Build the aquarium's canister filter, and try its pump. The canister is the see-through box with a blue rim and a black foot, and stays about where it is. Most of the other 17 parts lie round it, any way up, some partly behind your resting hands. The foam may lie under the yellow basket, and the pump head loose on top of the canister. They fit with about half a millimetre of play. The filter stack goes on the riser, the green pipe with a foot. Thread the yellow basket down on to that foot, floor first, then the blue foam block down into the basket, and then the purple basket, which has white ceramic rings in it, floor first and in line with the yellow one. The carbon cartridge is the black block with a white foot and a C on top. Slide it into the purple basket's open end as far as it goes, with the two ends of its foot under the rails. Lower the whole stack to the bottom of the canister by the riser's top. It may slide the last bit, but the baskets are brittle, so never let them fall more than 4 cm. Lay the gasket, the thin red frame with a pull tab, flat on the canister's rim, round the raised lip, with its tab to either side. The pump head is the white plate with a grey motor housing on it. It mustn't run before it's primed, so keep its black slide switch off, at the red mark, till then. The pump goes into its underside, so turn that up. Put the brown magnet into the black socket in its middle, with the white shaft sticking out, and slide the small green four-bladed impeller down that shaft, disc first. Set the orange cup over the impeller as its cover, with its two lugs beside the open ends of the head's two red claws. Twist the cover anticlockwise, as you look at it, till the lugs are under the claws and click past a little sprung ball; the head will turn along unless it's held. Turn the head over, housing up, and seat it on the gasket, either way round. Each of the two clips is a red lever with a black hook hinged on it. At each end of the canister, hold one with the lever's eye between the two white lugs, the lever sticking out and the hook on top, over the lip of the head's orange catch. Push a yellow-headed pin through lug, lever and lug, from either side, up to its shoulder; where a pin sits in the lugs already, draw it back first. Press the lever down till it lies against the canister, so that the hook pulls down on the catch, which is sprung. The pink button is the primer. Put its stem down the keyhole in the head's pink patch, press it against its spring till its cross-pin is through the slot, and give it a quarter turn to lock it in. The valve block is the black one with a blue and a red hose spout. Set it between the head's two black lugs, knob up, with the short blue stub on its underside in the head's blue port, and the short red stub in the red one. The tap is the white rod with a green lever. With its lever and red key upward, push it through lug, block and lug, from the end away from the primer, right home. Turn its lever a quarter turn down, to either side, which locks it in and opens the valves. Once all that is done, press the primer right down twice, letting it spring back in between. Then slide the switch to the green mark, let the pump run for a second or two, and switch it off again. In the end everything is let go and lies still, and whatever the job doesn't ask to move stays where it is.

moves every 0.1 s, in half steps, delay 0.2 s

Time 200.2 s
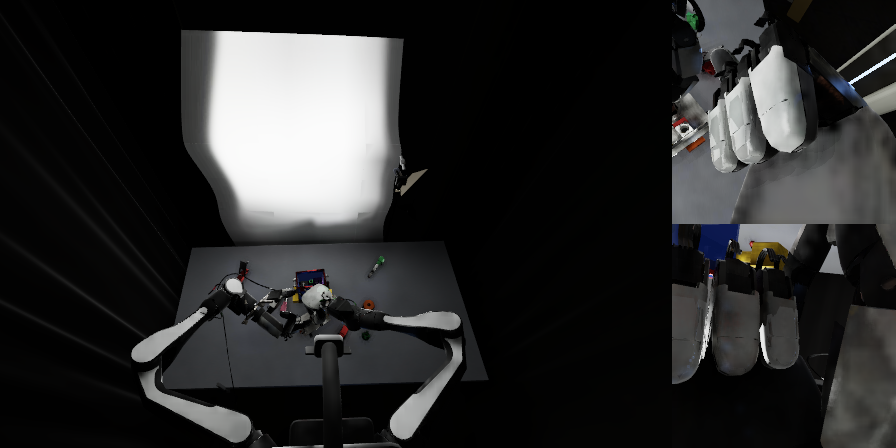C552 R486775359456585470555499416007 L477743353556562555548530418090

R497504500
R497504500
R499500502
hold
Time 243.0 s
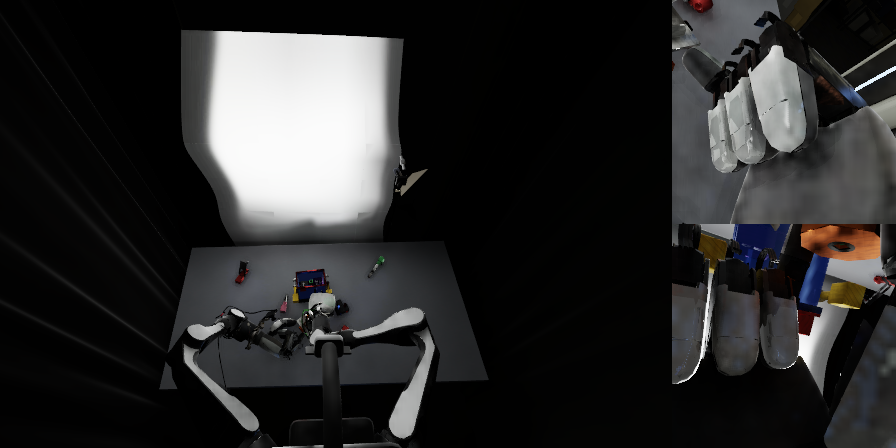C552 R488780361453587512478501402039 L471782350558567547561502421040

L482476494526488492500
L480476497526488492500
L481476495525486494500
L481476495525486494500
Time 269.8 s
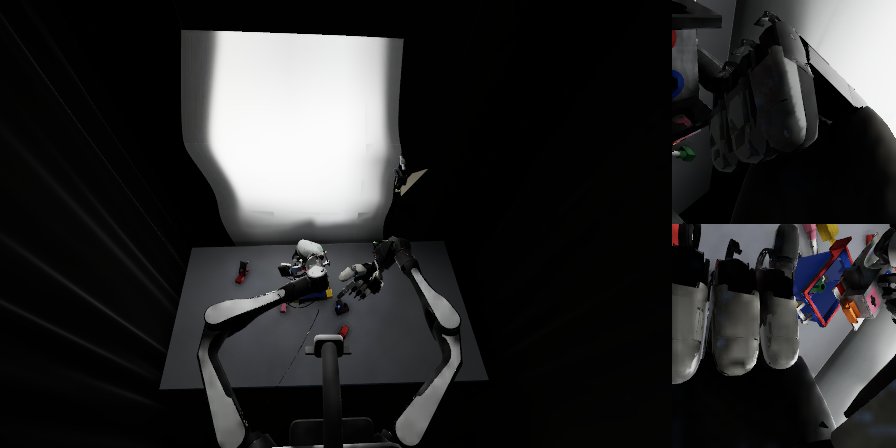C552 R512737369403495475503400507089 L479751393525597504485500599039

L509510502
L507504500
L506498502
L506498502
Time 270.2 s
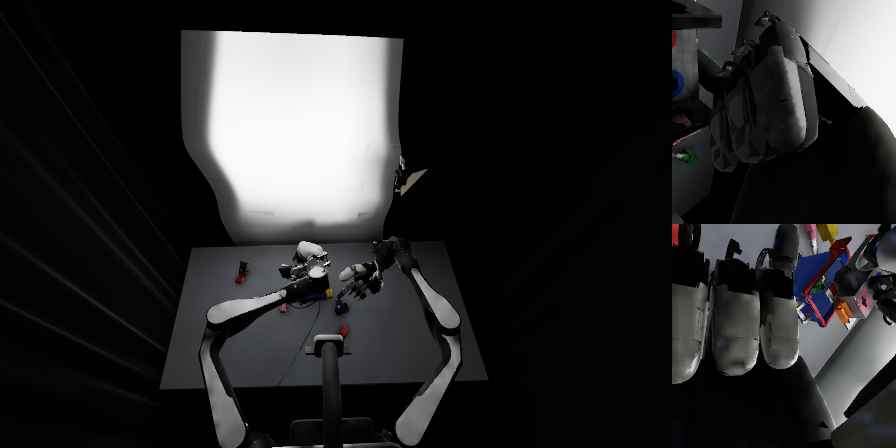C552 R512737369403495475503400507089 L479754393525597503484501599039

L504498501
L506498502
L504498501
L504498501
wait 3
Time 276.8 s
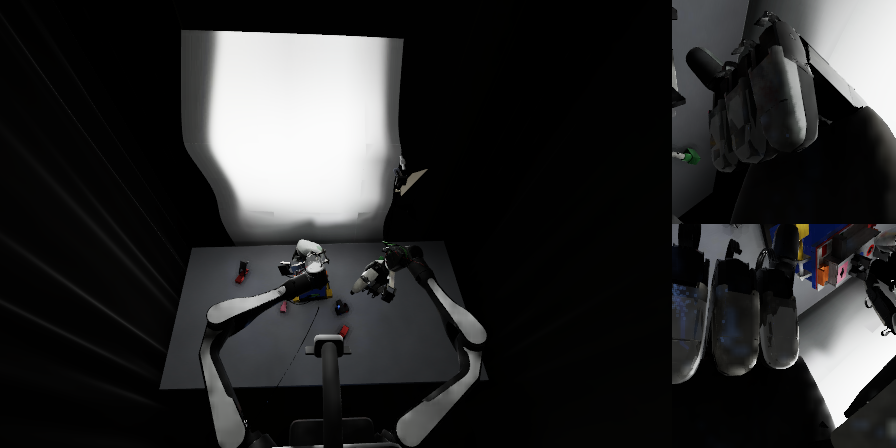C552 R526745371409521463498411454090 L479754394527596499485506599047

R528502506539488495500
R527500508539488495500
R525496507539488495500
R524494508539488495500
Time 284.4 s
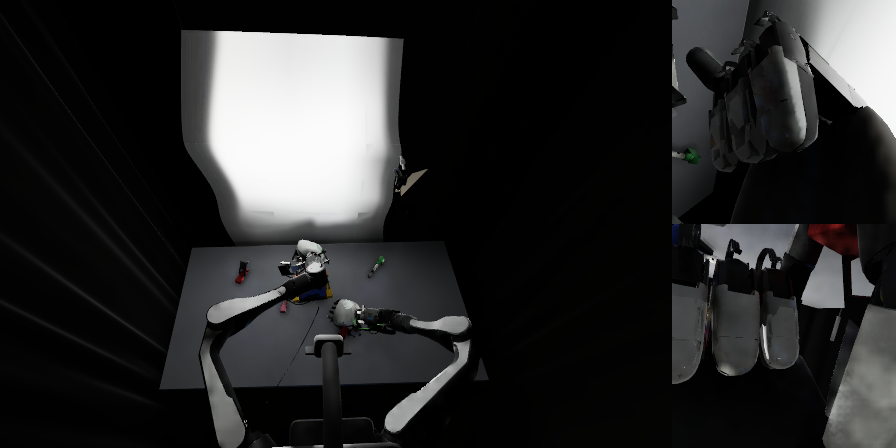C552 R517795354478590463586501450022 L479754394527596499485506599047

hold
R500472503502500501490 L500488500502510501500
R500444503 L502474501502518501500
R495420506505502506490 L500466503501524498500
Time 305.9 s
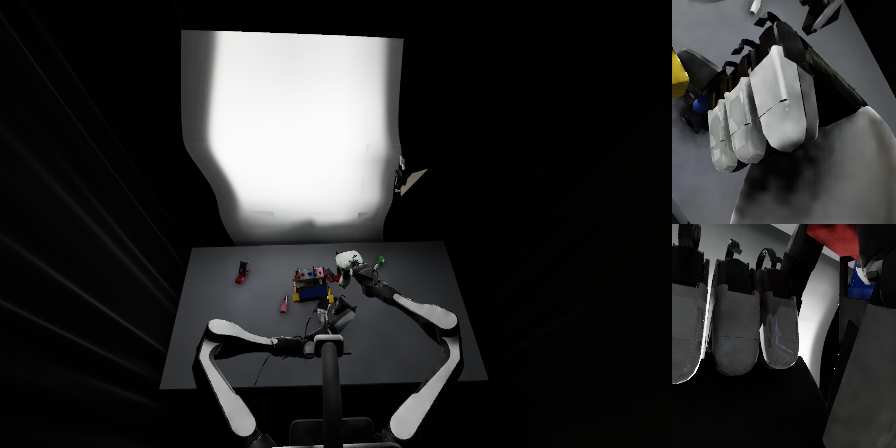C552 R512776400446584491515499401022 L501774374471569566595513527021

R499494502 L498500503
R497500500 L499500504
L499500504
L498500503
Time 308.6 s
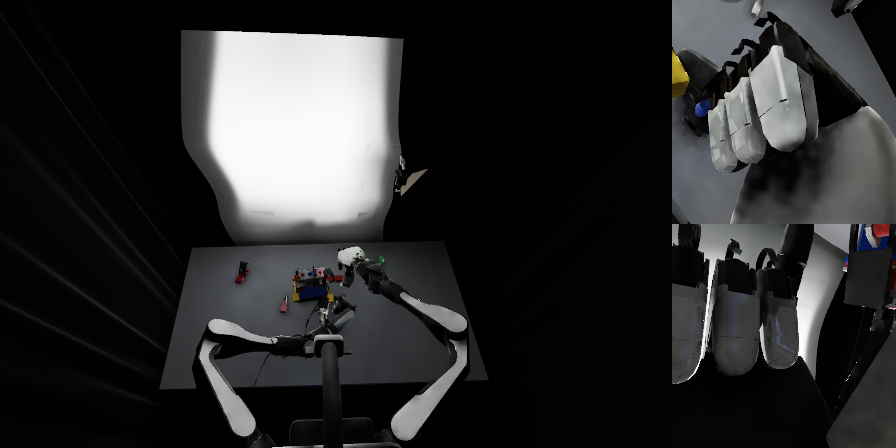C552 R515767400445583490520502402060 L501775375472569566595513527021

R556500459493470500519
R565520451484476491511
R567526458484482485507
R558524464485486486506
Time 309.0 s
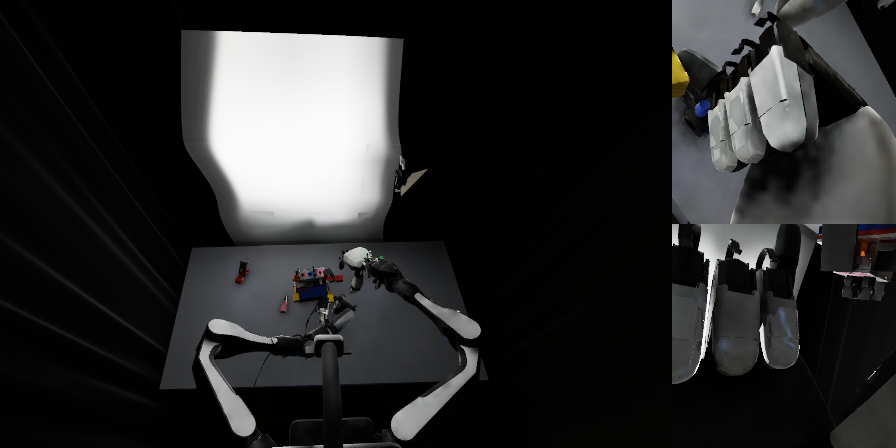C552 R520764393443579478538501408086 L501775375472569566595513527021

R538516473489492492505
R526520482492496494500
R517524488492498494500
R513528490492498494500
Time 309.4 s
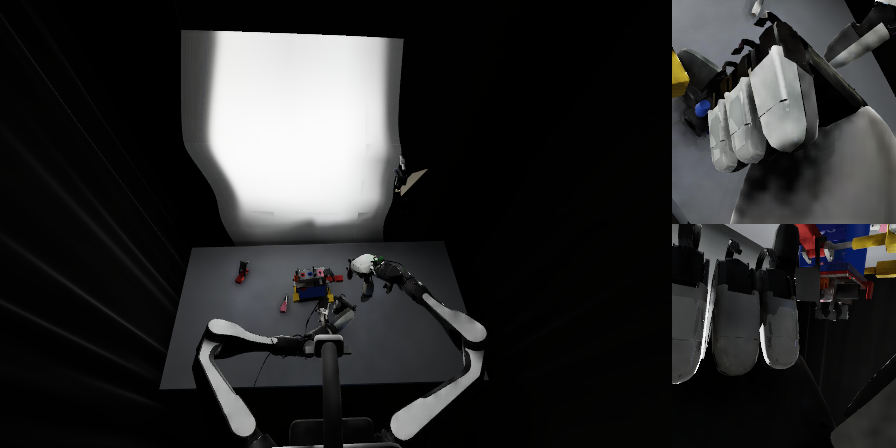C552 R529769386452581466546490412089 L501775375472569566595513527021

R512524494495498494500
R506520492494496495500
R505516494495498496500
R505514496495498496500
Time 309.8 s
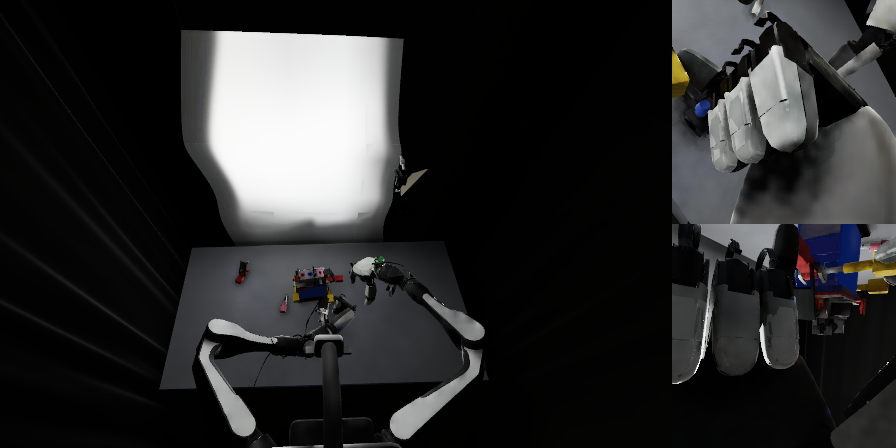C552 R532772385455581462546485413089 L501775375472569566595513527021

R506516495
R506516495495498496500
R504510495
R501504498
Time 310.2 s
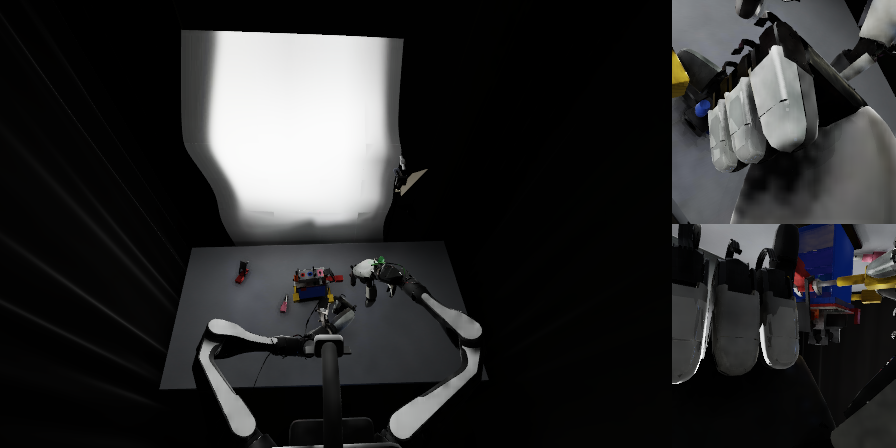C552 R533775384457580459547481414089 L501775375472569566595513527021

hold
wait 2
L500500507
L499500514
L499498514
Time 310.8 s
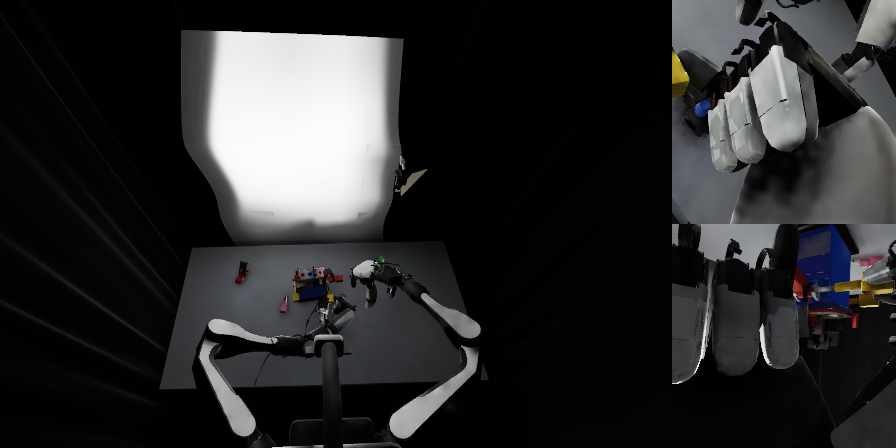C552 R533776383458580458547480414089 L501775375472569566595513527021

L498498513
L498496513
L496496515
L499498514
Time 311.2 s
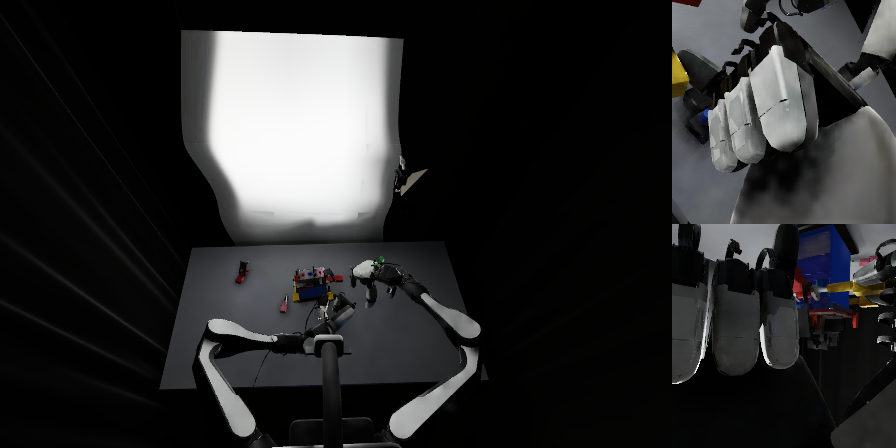C552 R533776383458580458547480414089 L501774378472570566595513527021

L499500514
L500500510500500500525
L501500506500500500525
L500500503500500500521
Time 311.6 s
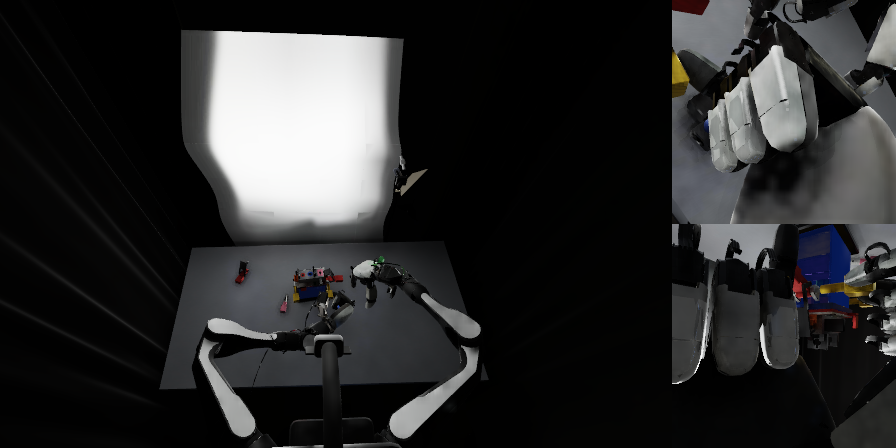C552 R533776383458580458547480414089 L501774380472570566595513527021

L503500500500500500512
L504500498500502500508
L504500498500502500506
L503498500500500500505
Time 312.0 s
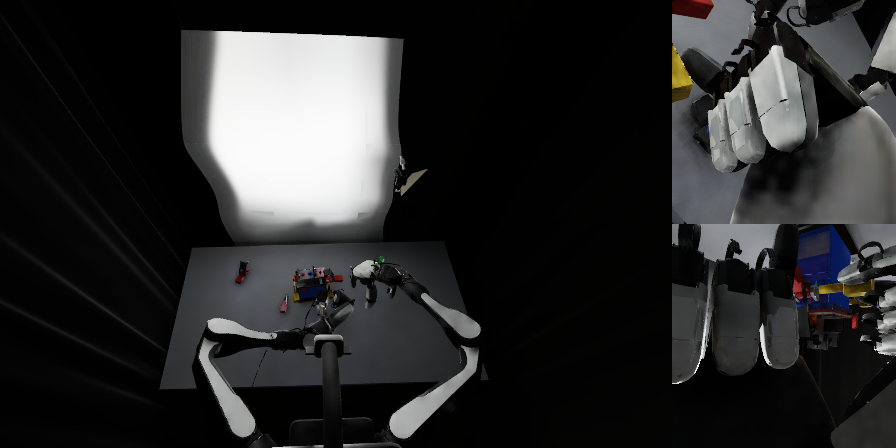C552 R533776383458580458547480414089 L500774381471570566595513528035

hold
hold
hold
hold
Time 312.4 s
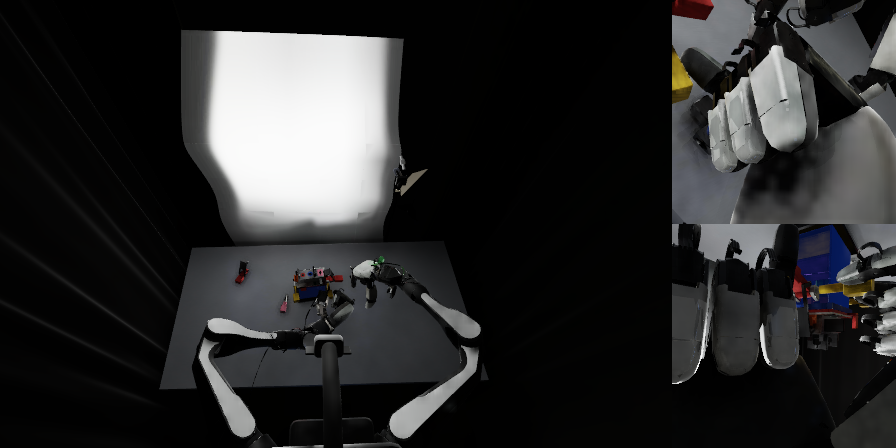C552 R533776383458580458547480414089 L500774381471570566595513528036

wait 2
L502502484
L505502466
L509502459499502502500
L511506458498504503500
L510504467
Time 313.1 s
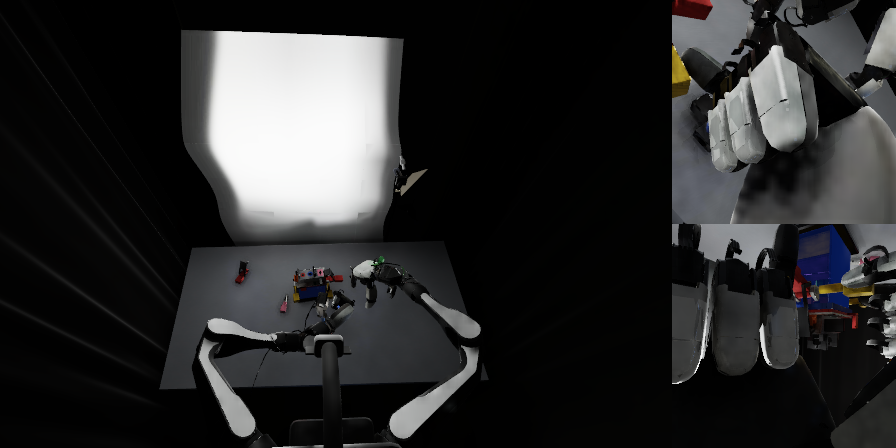C552 R533776383458580458547480414089 L501774377470569566595514528037

L505504476499502502500
L507504480501506506500
L508504483501508508500
L508506483501510508500
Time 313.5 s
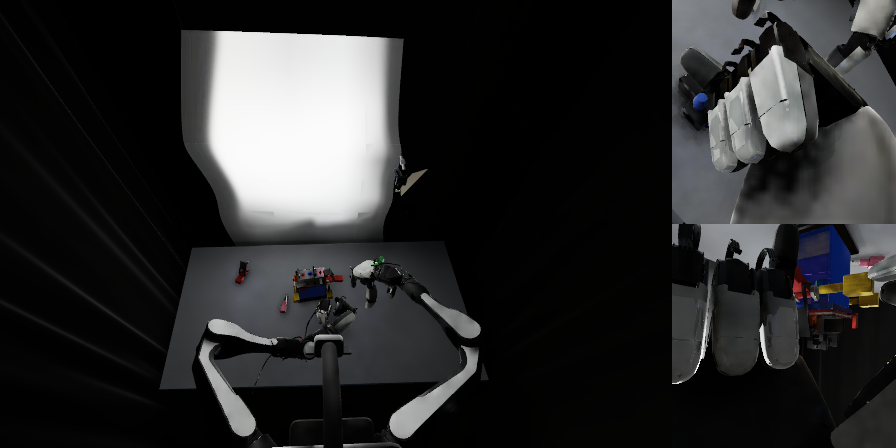C552 R533776383458580458547480414089 L502774373470568567595516526037

L505506486500508507500
L508506493503512512500
L508504499505518519500
L504506501503512512500
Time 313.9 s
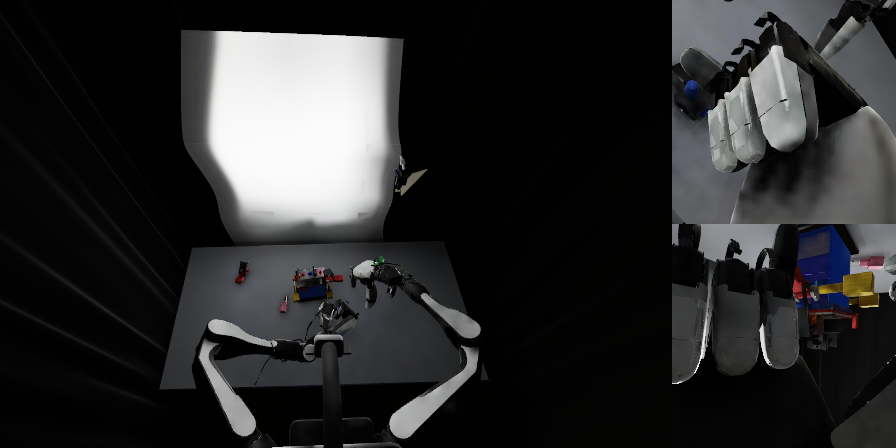C552 R533776383458580458547480414089 L504774370471565570596522520037

L499506502
hold
hold
hold
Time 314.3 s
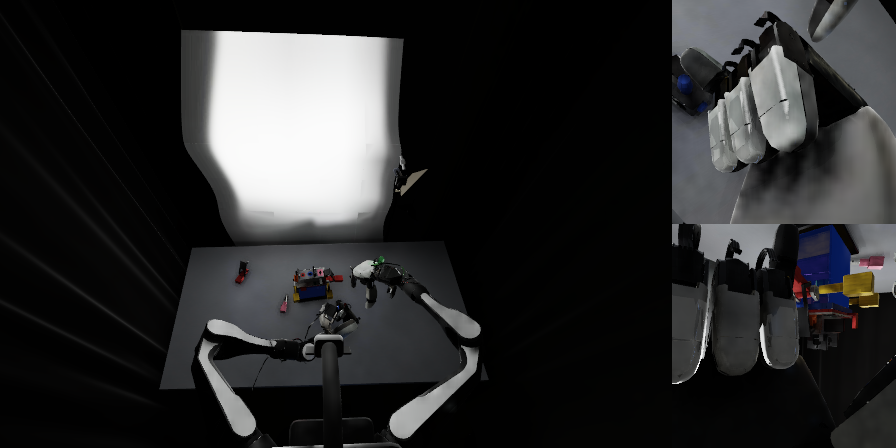C552 R533776383458580458547480414089 L505775370472562573595528514037

hold
L498502506500500500461
L497502510500500500461
L495502519500500500475
L496500525
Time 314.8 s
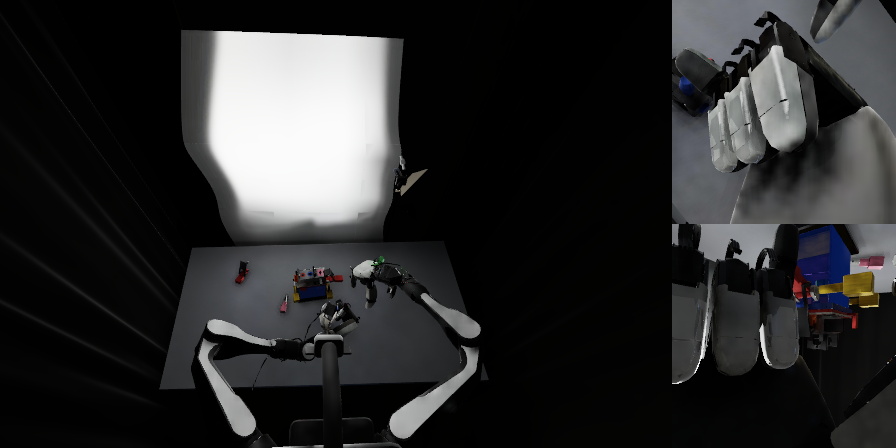C552 R533776383458580458547480414089 L505776370472562573595527514016

L497498520
L495498519
L498498516
L497496518
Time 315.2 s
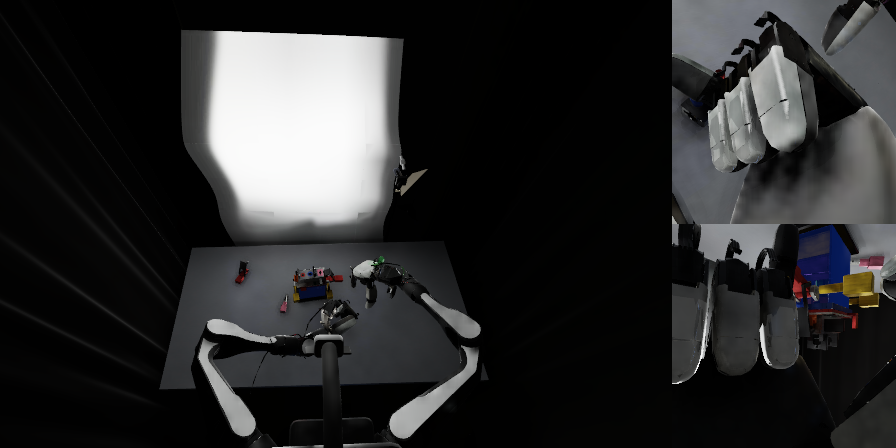C552 R533776383458580458547480414090 L504776374472562573595527514000

L496498515
L495498514
L494496518
L493494520
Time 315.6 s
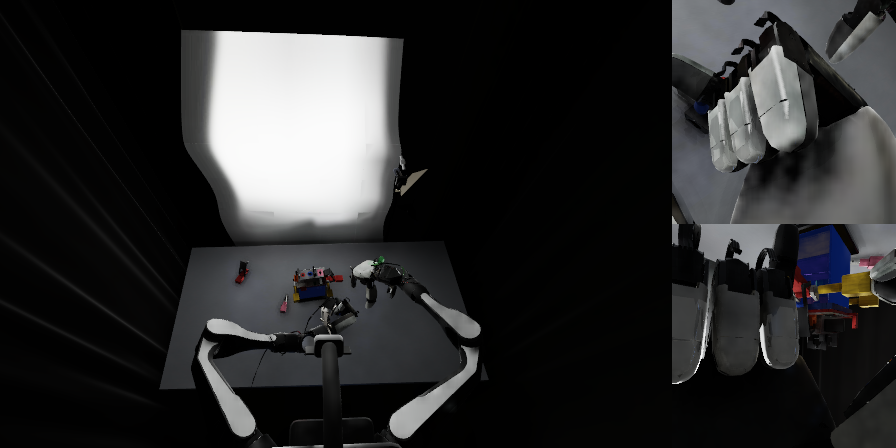C552 R533776383458580458547480414090 L504776376472562573595527513000

L490494517
L492496511
L492498507
L492498507
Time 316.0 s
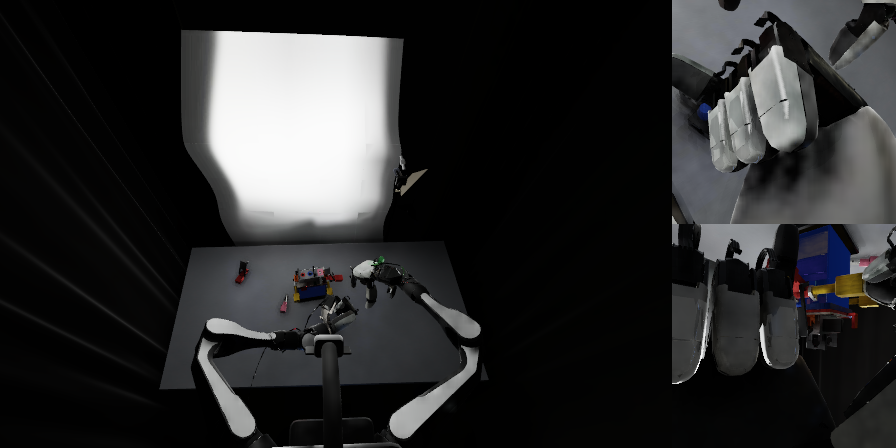C552 R533776383458580458547480414090 L504776377473563573595527512000

L494498508
L492498507
L492498507
L495498506
L495498506
L495498504
L496498502
L496498502
L496498502
L496498502
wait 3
L506500482500498500500
L513498462500496500500
L526476449498494496500
L542454441494496491500
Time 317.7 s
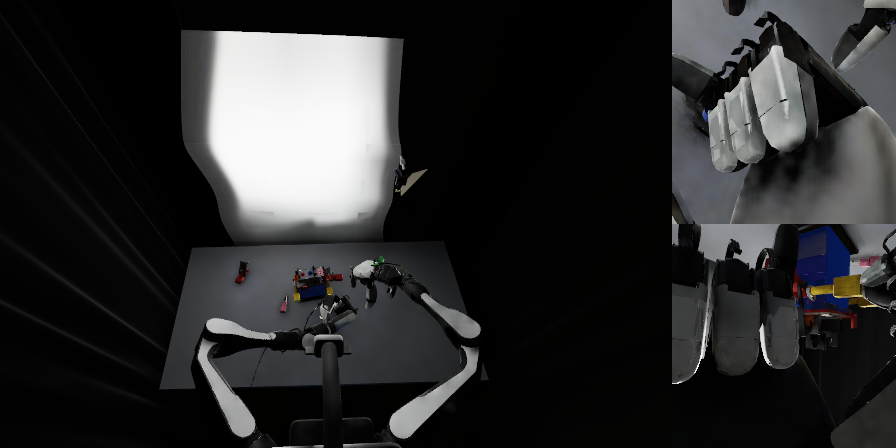C552 R533776383458580458547480414090 L503774378470561574595528516000

L548442443493496482540
L542436451494494478540
L528440463497488475538
L521442473497486470524
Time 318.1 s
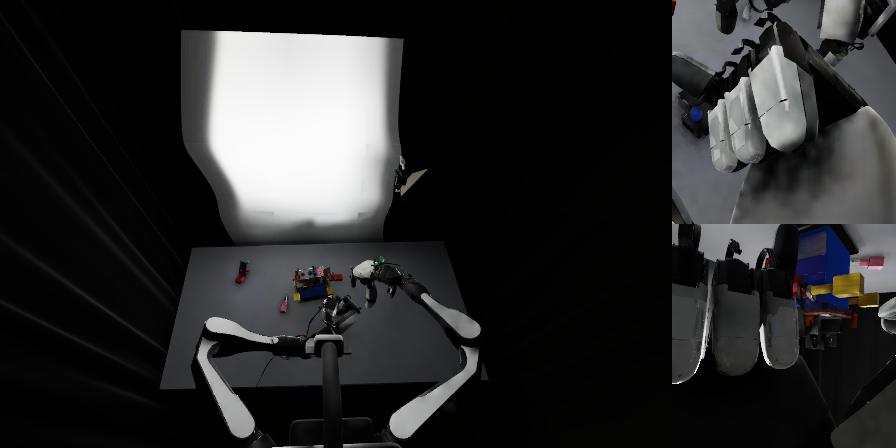C552 R533776383458580458547480414090 L505763372466563570594521526018

L507456480497486468516
L499466484499486469510
L483480490500484470507
L472492491499484469505
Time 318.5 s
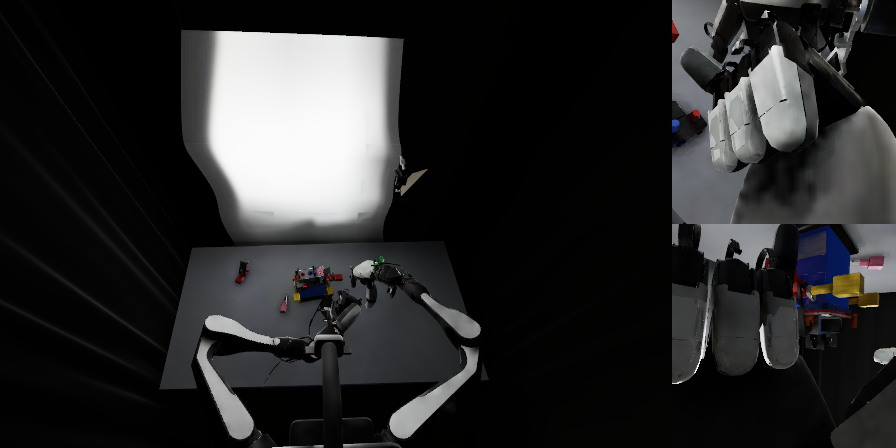C552 R533776383458580458547480414090 L503754371469569566592504539037

L465498493500484470500
L462502494502484471500
L462502497502484471500
L464502495500484470500
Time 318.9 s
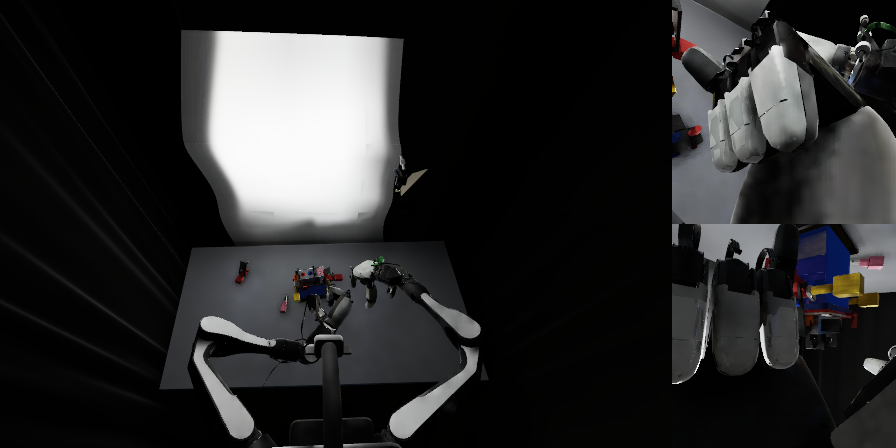C552 R533776383458580458547480414090 L494753371474575561583485554039

L464502498500484470500
L464502498500484470500
L463502499500484470500
L461502498500484470500
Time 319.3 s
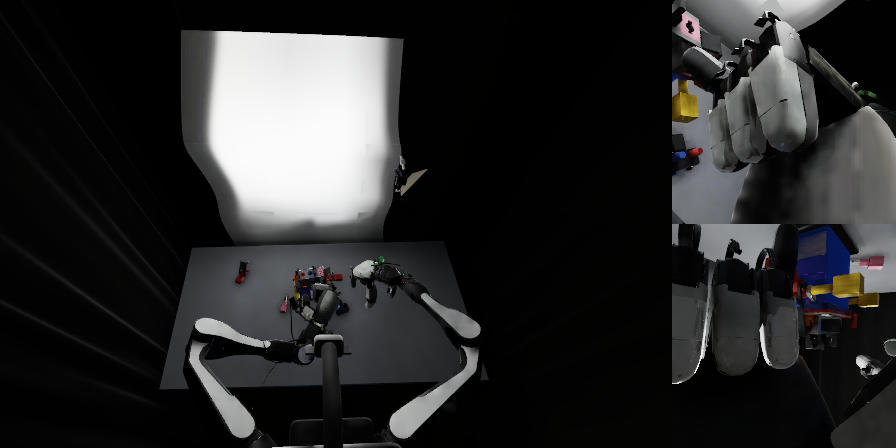C552 R533776383458580458547480414090 L482753373482579558566466567039

L460504500500484470500
L460506500499482472500
L459506501499482472500
L458508503499482472500
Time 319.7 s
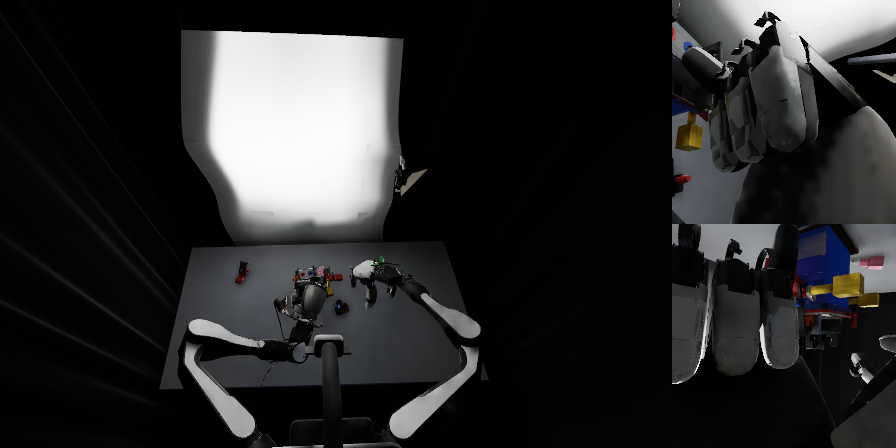C552 R533776383458580458547480414090 L472752374490581557549454574039

L458506503499482472500
L460504503500482470500
L460504503499482469500
L459506504497482470500
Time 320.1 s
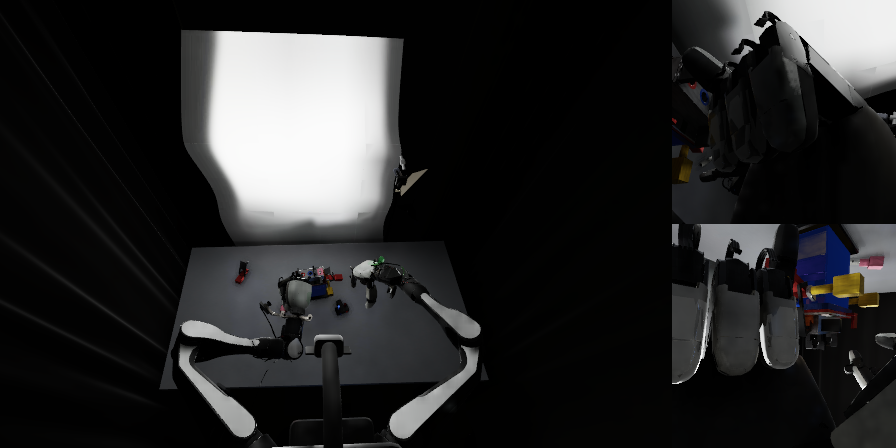C552 R533776383458580458547480414090 L461753376498582557525445580039

L459506504497482470500
L459506504499482472500
L460506507499482472500
L460506507497482470500
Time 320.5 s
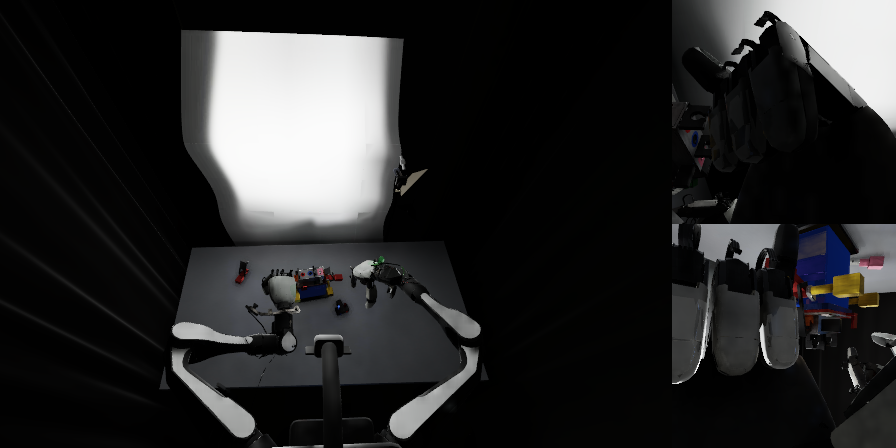C552 R533776383458580458547480414090 L450753377506581558500442581039

L458506506497482470500
L458506506497482470500
L457508507497482470500
L460508507499482469500
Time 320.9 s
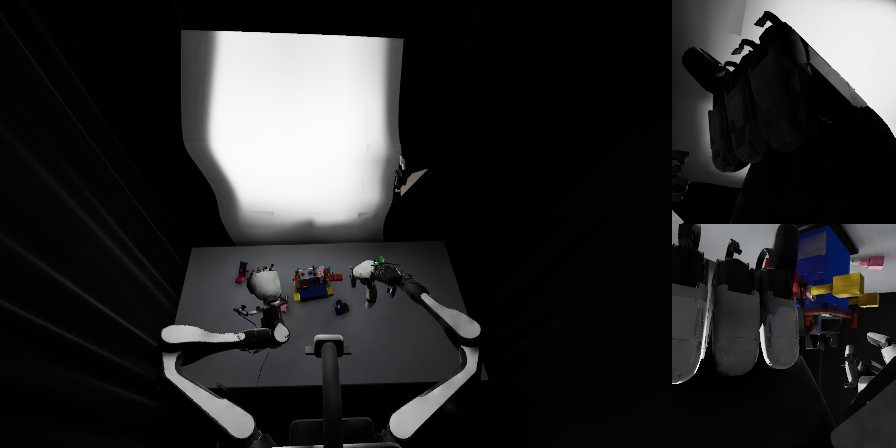C552 R533776383458580458547480414090 L439753379513579561475443579039

L460508507497482468500
L460510507496484469500
L458508509497484470500
L458508509499482469500
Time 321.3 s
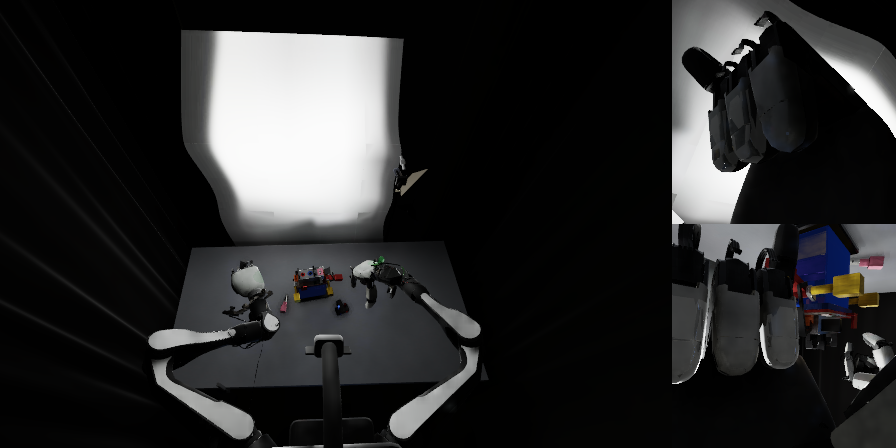C552 R533776383458580458547480414090 L427753380519574564451451572039

L460508510497482468500
L461510508497484468500
L464514511498484466500
L467520510498484466500
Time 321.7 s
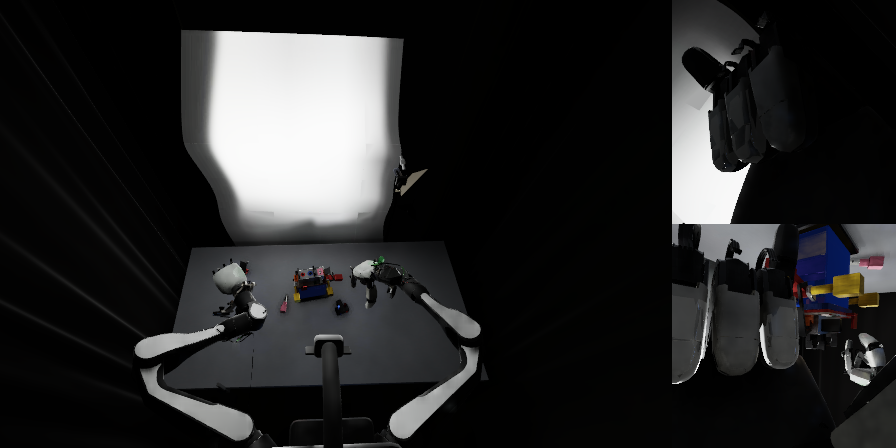C552 R533776383458580458547480414090 L416753382523570568431463562039

L480536510497484468500
L492552507497484468500
L507572508499486469500
L521586509497488470500
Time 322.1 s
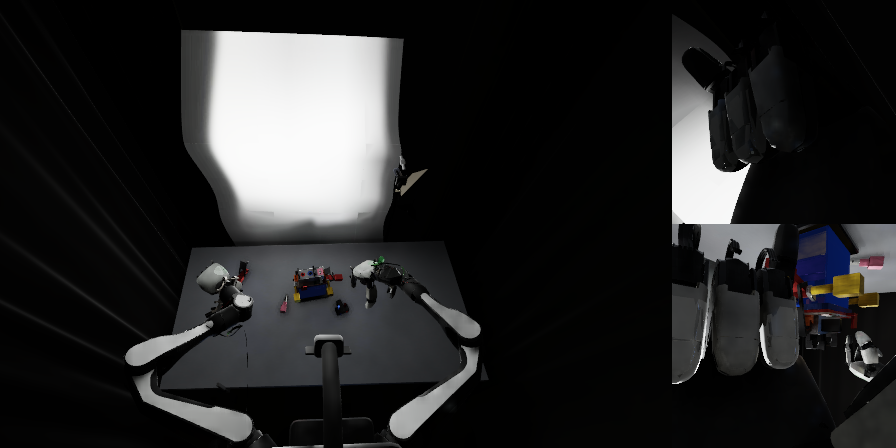C552 R533776383458580458547480414090 L406756383525563573415478548039

L531570506495498481500
L537570511495500484500
L535574514499498482500
L536578512496498482500
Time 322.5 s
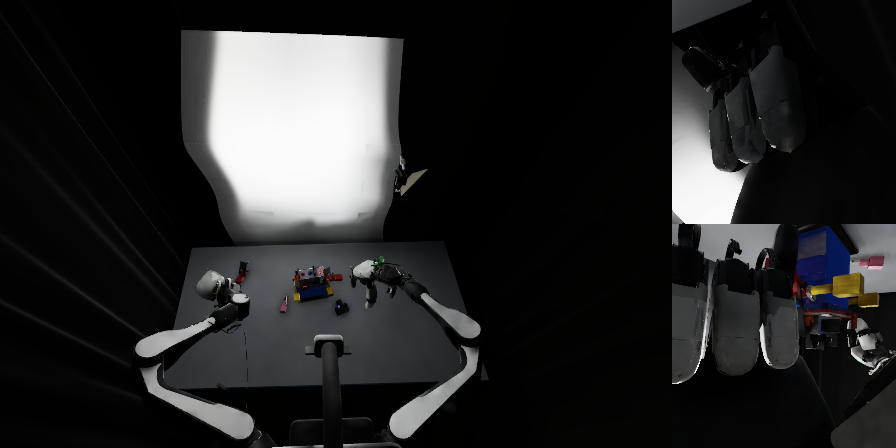C552 R533776383458580458547480414090 L403767384525559577408491537039

L542568514496504489500
L543556520498506493500
L544550518496508495500
L544544515496510495500
